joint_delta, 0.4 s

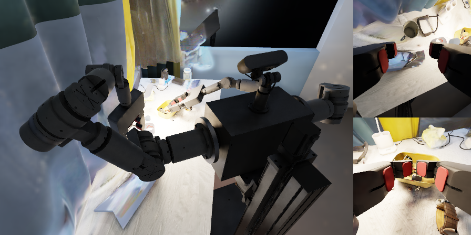R joints 162 -97 8 32 -84 30 -27, 692 114 56, 48 65 -59, 78 -62 -5, 2. L joints 91 -58 -90 -111 37 -54 125, 324 421 221, 31 -2 -95, 60 -78 21, 106. Camera -431 449 981, 71 -25 -66, -33 -94 0

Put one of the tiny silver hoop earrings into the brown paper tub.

R480488514480516484461498
